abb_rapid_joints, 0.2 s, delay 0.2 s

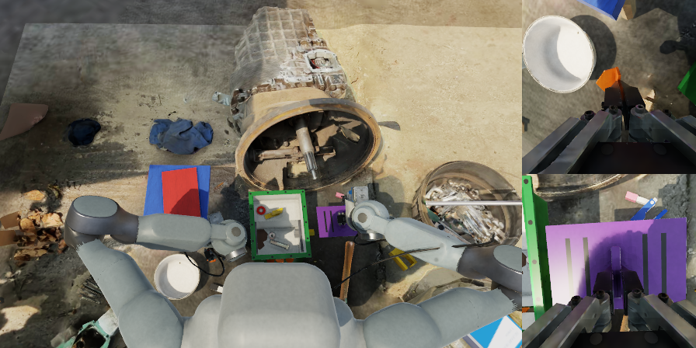R joints 0 26 -69 111 120 -25 47, 399 -248 220, 26 5 -97, 7 -100 -4, 8. L joints -9 -49 88 -116 -151 -23 -76, 272 188 198, 2 25 -97, 45 -87 -22, 2. Camera 7 17 1583, 38 1 -93, 2 -100 -1
T_ROB_R: MoveAbsJ [0.3,25.5,-69.5,111.2,119.5,-25.0,46.6], vmax, fine, tool0;
T_ROB_R: g_MoveTo 8.0;
T_ROB_L: MoveAbsJ [-9.3,-49.3,87.8,-115.5,-150.6,-23.4,-75.5], vmax, fine, tool0;
T_ROB_L: g_MoveTo 2.4;

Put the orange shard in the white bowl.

T_ROB_R: g_MoveTo 0.0;
T_ROB_L: MoveAbsJ [-9.1,-45.8,89.8,-117.0,-148.8,-22.6,-73.7], vmax, fine, tool0;
T_ROB_L: g_MoveTo 0.0;
